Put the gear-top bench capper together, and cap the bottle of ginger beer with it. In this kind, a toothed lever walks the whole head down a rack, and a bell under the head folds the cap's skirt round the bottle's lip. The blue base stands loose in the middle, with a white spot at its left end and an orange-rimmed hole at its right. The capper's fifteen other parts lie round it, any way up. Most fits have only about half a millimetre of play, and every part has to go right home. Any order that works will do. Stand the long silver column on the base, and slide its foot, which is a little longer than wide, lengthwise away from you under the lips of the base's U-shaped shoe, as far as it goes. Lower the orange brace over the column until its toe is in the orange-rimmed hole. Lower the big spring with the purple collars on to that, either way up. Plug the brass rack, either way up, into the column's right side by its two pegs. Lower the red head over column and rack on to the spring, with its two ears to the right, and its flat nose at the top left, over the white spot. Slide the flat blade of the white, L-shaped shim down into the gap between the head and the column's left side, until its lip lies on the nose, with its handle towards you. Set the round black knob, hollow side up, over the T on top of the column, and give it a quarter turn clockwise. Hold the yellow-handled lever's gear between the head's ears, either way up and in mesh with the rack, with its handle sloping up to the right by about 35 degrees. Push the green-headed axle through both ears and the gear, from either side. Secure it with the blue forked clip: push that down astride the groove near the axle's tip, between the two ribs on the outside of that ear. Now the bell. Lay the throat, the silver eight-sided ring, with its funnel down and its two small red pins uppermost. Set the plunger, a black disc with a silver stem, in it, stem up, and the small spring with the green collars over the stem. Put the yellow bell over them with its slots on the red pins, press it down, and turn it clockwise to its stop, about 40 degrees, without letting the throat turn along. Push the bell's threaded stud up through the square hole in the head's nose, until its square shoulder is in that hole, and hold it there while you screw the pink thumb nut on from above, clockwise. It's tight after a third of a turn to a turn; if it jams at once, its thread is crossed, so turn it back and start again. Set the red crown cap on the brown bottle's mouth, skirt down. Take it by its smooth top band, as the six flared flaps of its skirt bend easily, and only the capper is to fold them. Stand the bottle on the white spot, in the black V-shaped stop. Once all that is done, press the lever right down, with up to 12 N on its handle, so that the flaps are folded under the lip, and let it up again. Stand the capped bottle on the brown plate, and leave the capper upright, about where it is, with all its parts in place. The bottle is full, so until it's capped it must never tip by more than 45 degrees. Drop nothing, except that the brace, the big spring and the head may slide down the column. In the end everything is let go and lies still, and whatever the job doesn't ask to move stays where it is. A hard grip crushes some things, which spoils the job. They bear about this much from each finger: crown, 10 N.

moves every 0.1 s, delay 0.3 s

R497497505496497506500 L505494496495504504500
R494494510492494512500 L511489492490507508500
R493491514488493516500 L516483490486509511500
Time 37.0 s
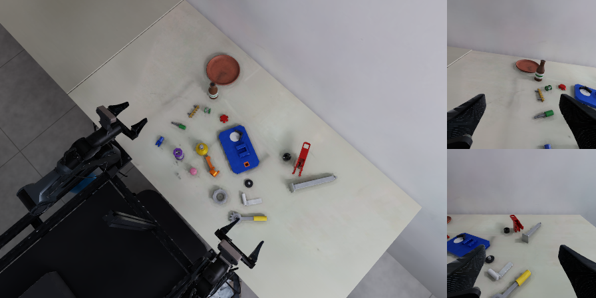C575 R524783259566517573574504433100 L420789368568525569573487433100

R493490515487493517500 L519481490485510512500
R494491517486494516500 L522483489485510513500
R494492518485494516500 L525485489486510515500
R494494520484495516500 L528487488487509516500
R494495521483496516500 L530488488487508516500
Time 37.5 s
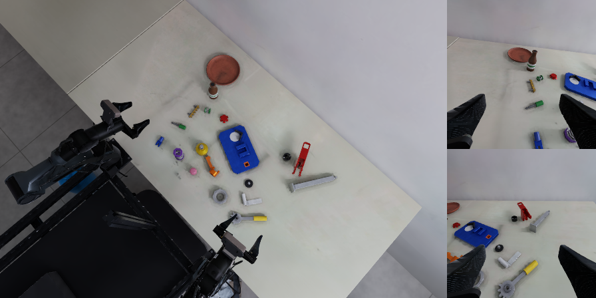C575 R522780264556537574578508438100 L425784365570543557568486428100

R496496523482498514500 L531490490489506517500
R497497523481499512500 L533492489491507519500
R497499524481499509500 L535496485492507519500
R497500522482500507500 L533499485493506517500
R498501518485500505500 L527500488495504514500
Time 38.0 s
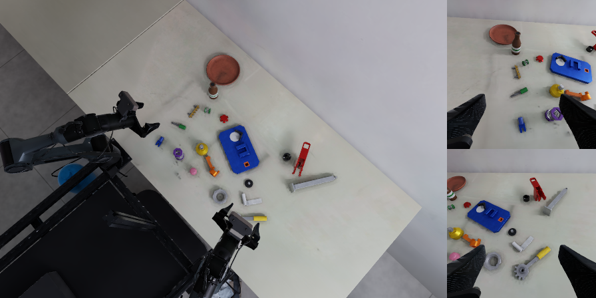C575 R519778273538565566580512442100 L437779360563568538561487422100

R499501514488501504500 L521501490498503511500
R499502512490500502500 L518501490499502509500
R499502510492500501500 L515502492499502508500
R499501508493501500500 L512501494499501507500
R500500506494501500500 L510501495500501505500
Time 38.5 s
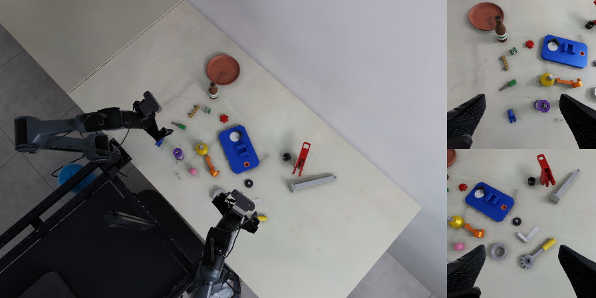C575 R517779282529581550580508441100 L448778354550582527557493418100

R501500506495501500500 L509500494500501504500
R501499506495500500500 L509501495500501504500
R501500506495500500500 L509500496500501504500
R501500505496500500500 L508500496500501504500
R501500503497501500500 L505500498500501503500
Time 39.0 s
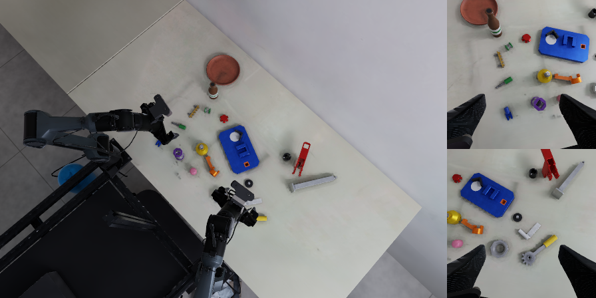C575 R516780285527586543580504440100 L453780352543587525555496417100

R502499501 L503500499
R502499500 L502499499
R502499500 L502499499
R502498500 L502499499
R502499500 L502500499
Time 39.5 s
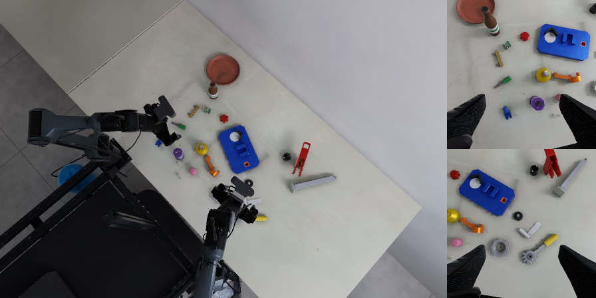C575 R515781286526588539580503440100 L455780351540588524555498416100

hold
hold
hold
hold
hold
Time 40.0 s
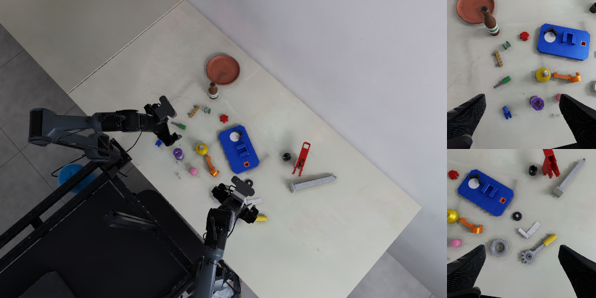C575 R516780286527588538579502439100 L455780350540588524555498416100

R514504502499504501490
R529508503498509503490
R538511504498511504495
R539511506499512505489
R539511508500512505489
R539510508500512505495
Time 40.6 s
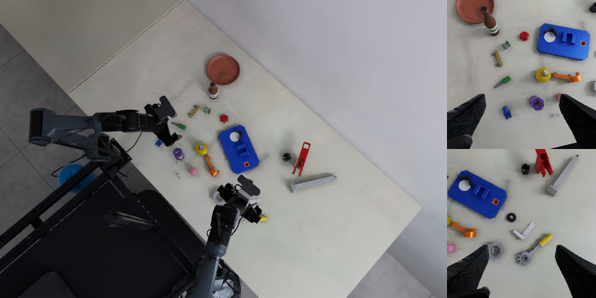C575 R522782286529590534575501434091 L455780350540589524554498416100

R540511508500512505489
R540512509500512505489
R540513509500511505495
R539514509500511504489
R539514510500511504489
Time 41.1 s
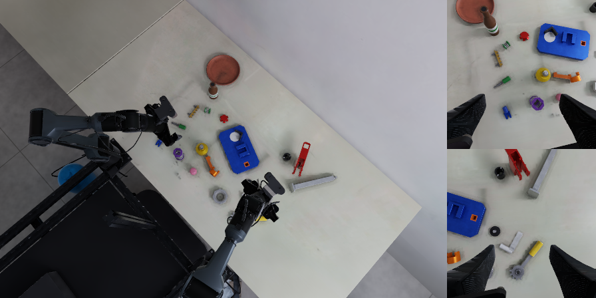C575 R539788288528593524561502421072 L455780350540589524554498416100

R538515510500511504495
R538516511500511504489
R537518511500511504489
R536518511500511504495
R534520511500511504500
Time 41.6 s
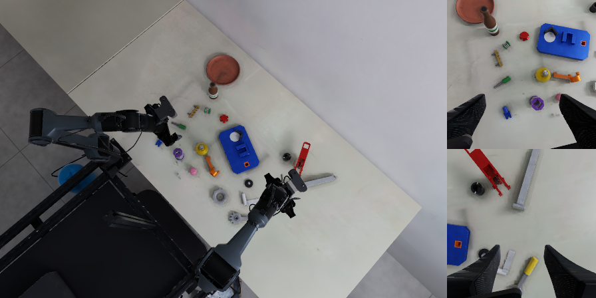C575 R556795291526595517548502412056 L455780350540589524554498416100

R533521511500510504500
R532522511500510504500
R531523512500509504500
R530523513500508504500
R527522512500507504500
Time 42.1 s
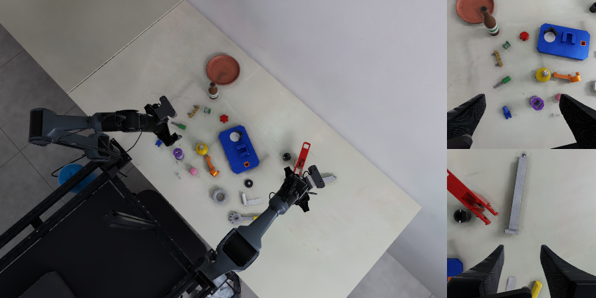C575 R571804297524596511536502407049 L455780350540589524554498416100

R518515508500506503500
R513513507501505502500
R511512508501504502500
R511511508501503502500
R510510506
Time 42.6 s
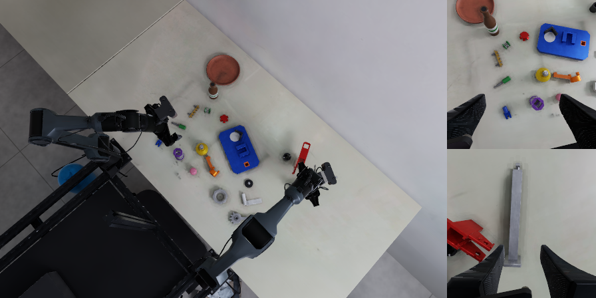C575 R582814302521597507527501404049 L455780350540589524554498416100

R507508504
R506506503
R505504503
R505504503
R505504503501502501500
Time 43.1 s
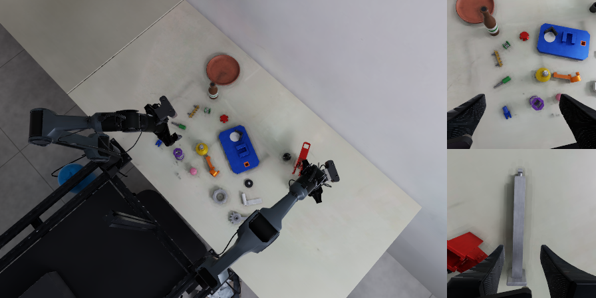C575 R587819305521598506526501403049 L455780350540589524554498416100

R504504503
R502502501
hold
hold
R500498499
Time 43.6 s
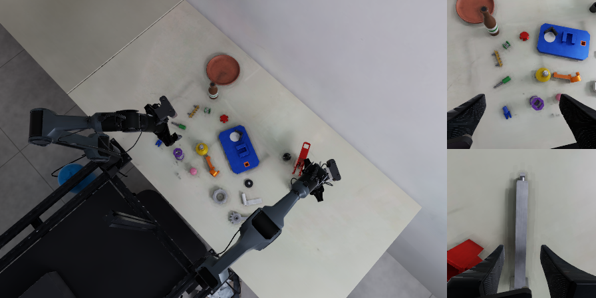C575 R589822306521598506525501403049 L455780350540589524554498416100

R500498499
R500498500
hold
R500498500
hold
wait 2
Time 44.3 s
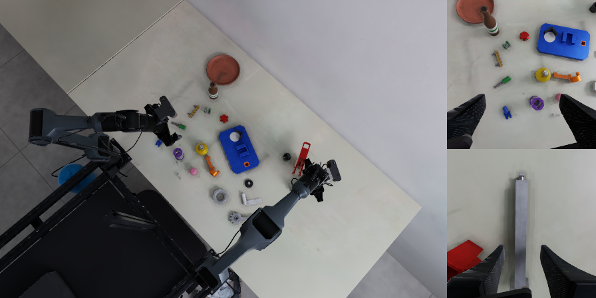C575 R589822306520598506524501403049 L455780350540589524554498416100

hold
R501508502500500500484
R501514504500500500484
R501519505500500500493
R502521506
R501518505
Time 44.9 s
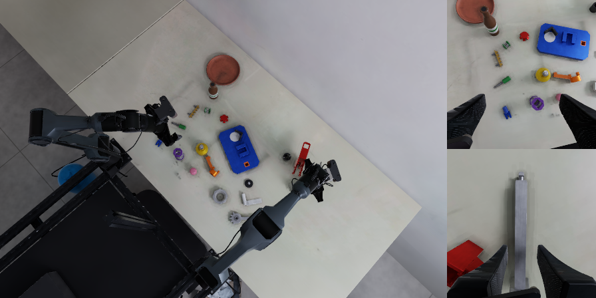C575 R589822306520598506523501403037 L455780350540589524554498416100

R501515504
R502513502
R502513501
R502514501
R502515500
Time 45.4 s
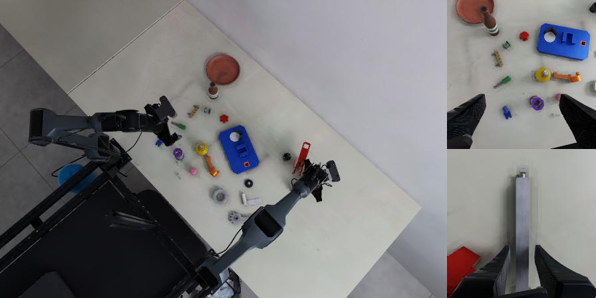C575 R589827307519598506523502403033 L455780350540589524554498416100

R502515500
R502512500
R501509499
R501506500
R501506500
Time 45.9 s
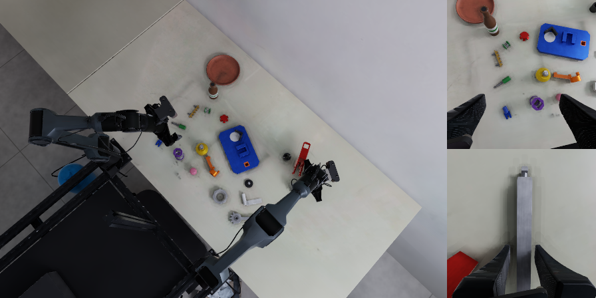C575 R590830307519598507523502403033 L455780350540589524554498416100

R501506499
R501506500
R500505499
R500504499
R500503499
R500502499
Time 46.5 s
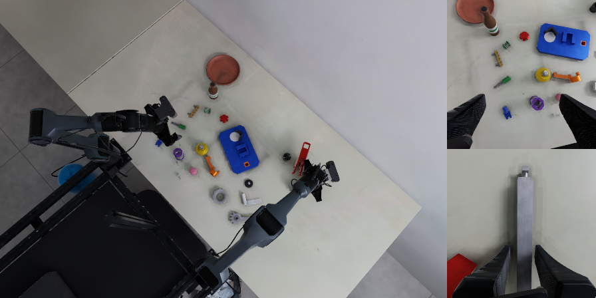C575 R590831308520598507523502403033 L455780350540589524554498416100

hold
hold
hold
R500500499500500500467
R500500499500500500467
R500499499500500500483
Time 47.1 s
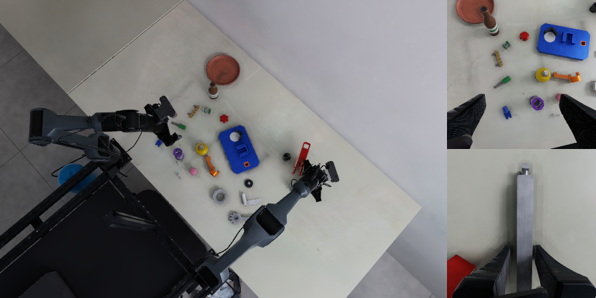C575 R590832308519598507523502403033 L455780350540589524554498416100

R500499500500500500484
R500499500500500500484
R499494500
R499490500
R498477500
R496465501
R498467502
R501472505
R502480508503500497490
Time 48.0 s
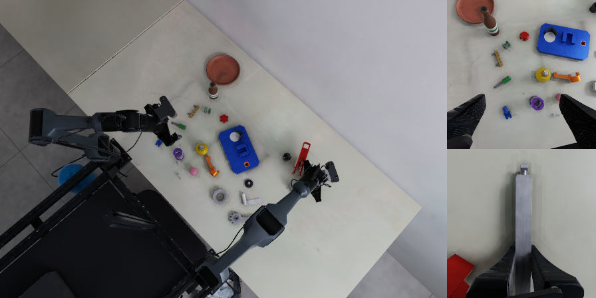C575 R590831307519598505523501403018 L455780350540589524554498416100

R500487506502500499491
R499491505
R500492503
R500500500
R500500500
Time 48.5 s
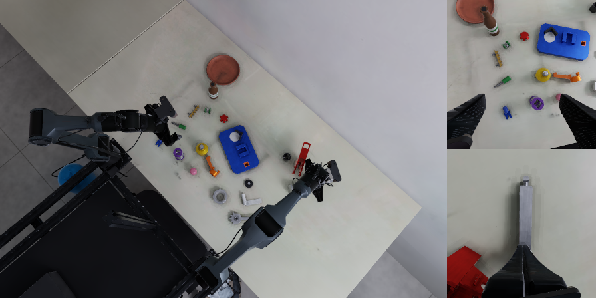C575 R590825307519598505522501402000 L455780350540589524554498416100

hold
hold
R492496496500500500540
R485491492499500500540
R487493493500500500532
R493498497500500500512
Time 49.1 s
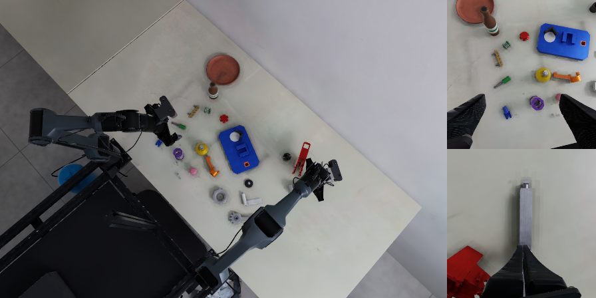C575 R590823307520598506522501402006 L455780350540589524554498416100

R498502499
R499504499
R499504499
R499504499
R500503500
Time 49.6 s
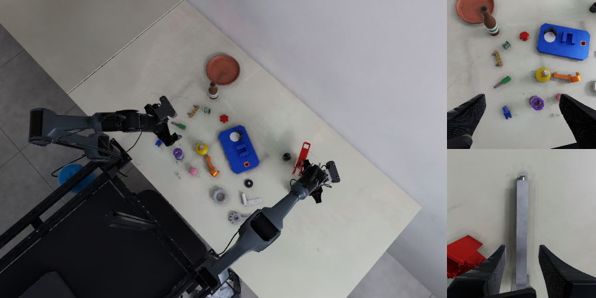C575 R587820305519598506522501403044 L455780350540589524554498416100

hold
hold
hold
hold
hold
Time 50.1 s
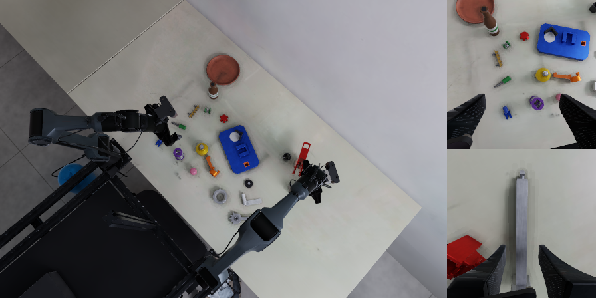C575 R587821305519598506522501402044 L455780350540589524554498416100

hold
R502510499500500500488
R504516499500500500488
R504521499499500500494
R503521499
R503517498
R503513499
R502512499
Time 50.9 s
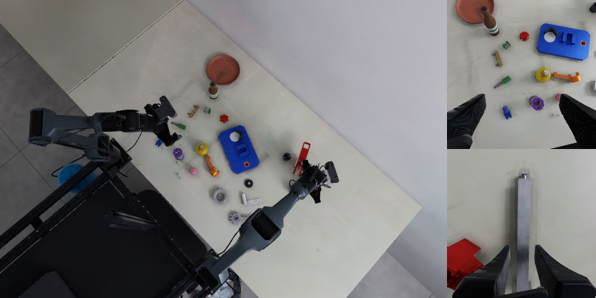C575 R587825305520598506523501403033 L455780350540589524554498416100

R502510499
R502510499
R502511498500501501500
R502511498
R502508498
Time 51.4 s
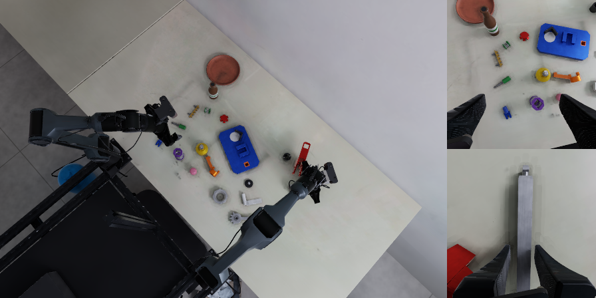C575 R588829306520598506523501403033 L455780350540589524554498416100

R501506497
R501504497
R501503497
R501503497
R501503497
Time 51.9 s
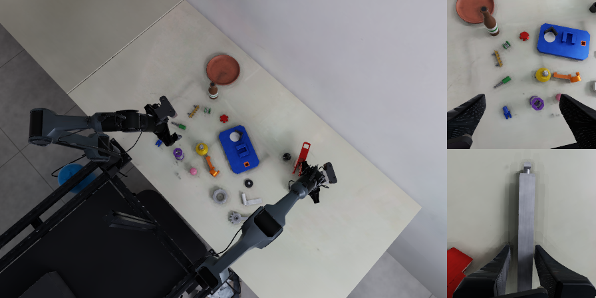C575 R588831306520598506523501403033 L455780350540589524554498416100

R501503497
R500502498
hold
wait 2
R500500501500500501468
R500500501500500501468
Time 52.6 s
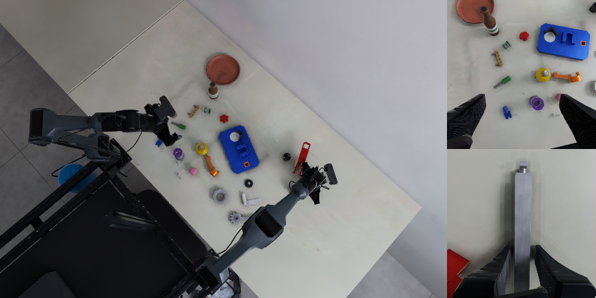C575 R588832305519598505522501403033 L455780350540589524554498416100

R500500500500500501484
R500500500500500501484
R500500500500500500484
R500495500
R499490499
R499477499
R499465500
R500467501
R503472503502499498490
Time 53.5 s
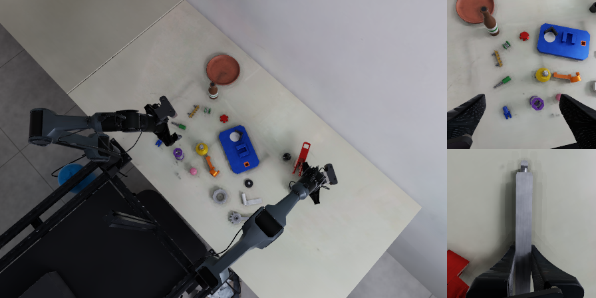C575 R588832305519598505522501402018 L455780350540589524554498416100

R505480505502499497490
R504485504502499497490
R503487503502499497490
R503488503502499497490
R503489503502499498490
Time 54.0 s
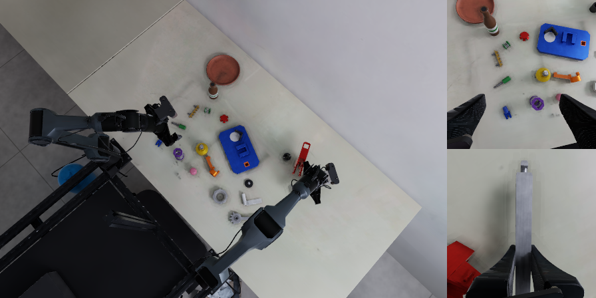C575 R587827304516599503521500402018 L455780350540589524554498416100

R502492502
R501496502
R501498501
hold
hold
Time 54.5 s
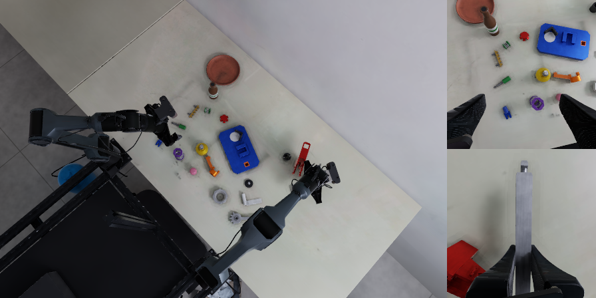C575 R588824305518598504522501402018 L455780350540589524554498416100

hold
R499492501500494494490
R497485501500489488490
R495480502501484484490
R494479505500482483490
R492479508501481483490
R492479509501481483490
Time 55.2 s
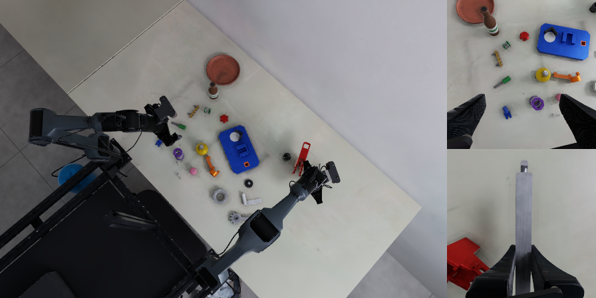C575 R588820304524597508527501404018 L455780350540589524554498416100

R491479511501481483490
R490479512502480484490
R488478514502480484490
R487478516503480484490
R484478518503480484490
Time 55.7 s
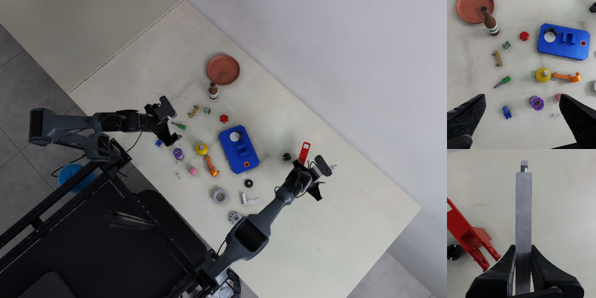C575 R585810308542589519550495413018 L455780350540589524554498416100

R482477519503479484490
R480477520504479484490
R478477520504479485490
R475477521504479485490
R473477521504479485490
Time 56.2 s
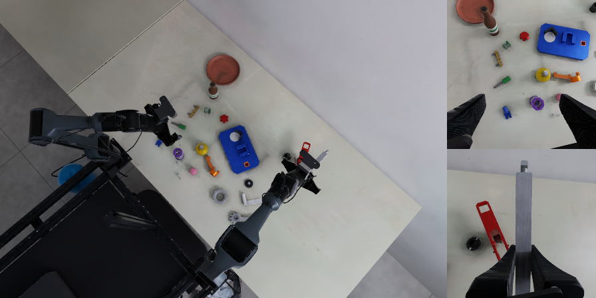C575 R579800314552577537569487429018 L455780350540589524554498416100

R470477521505479485490
R468477521505479486490
R465478520506478487490
R463478519506478487490
R461478518506478487490 L504498496493498499492
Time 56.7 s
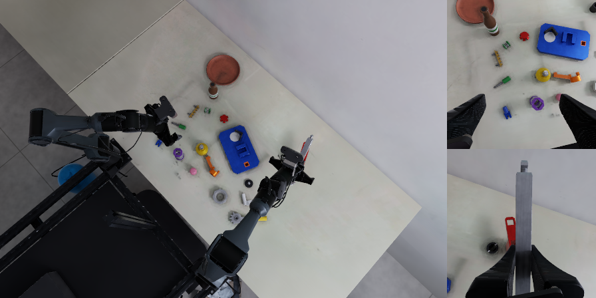C575 R569789321553563556582476448018 L455780350540589524554498416100

R459479518506479487490 L508496492486496497492
R471486513504484491490 L507496492487496497500
R469487511504484491490 L507496490485496497492
R464487511505483491490 L508496489483495497492
R470490509504486494490 L507497491486496498500
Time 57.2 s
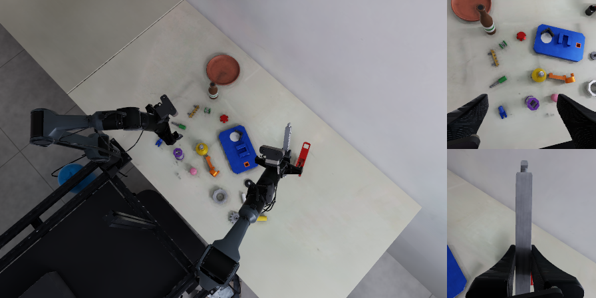C575 R555780328545549575589465470018 L457779349541589519556492418093

R466489510505485493490 L507496490484496498491
R461488509505483492490 L508496489482495497491
R467491507505486494490 L507496491485496497500
R464490506505484494490 L508495489484496497492
R459489505505483493490 L509495489483495497492
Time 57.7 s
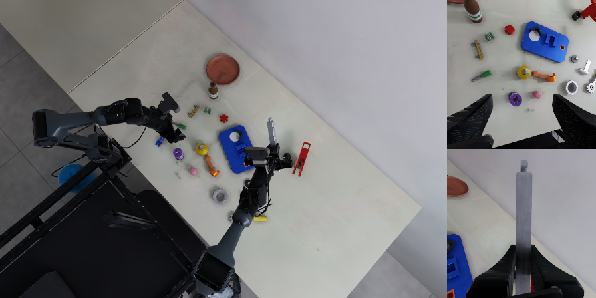C575 R544774331535540585588456485018 L460778346544590504560474424079

R464492504504485494490 L508495491485496497500
R461492503505484494490 L508495490484496497491
R457492502505483494490 L509494489483496497491
R463494501504485494490 L508494490485496497500
R460494499505484494490 L509493490484496496492
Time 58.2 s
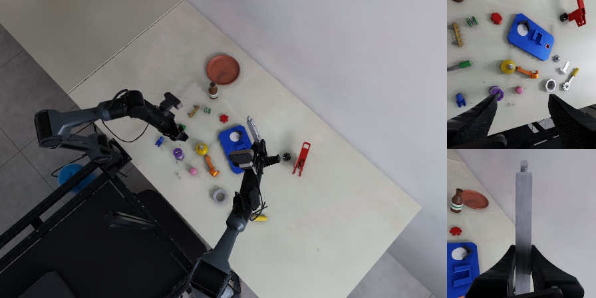C575 R531769333520531593586448499018 L463776342547587488563457436067

R457494497505482494490 L509493490483496496492
R461495497505484495490 L508494491485496497500
R459495495505484495490 L508494490484496497491
R456496493505483495490 L509494489483496497491
R461497494504484496490 L508495491484496497500
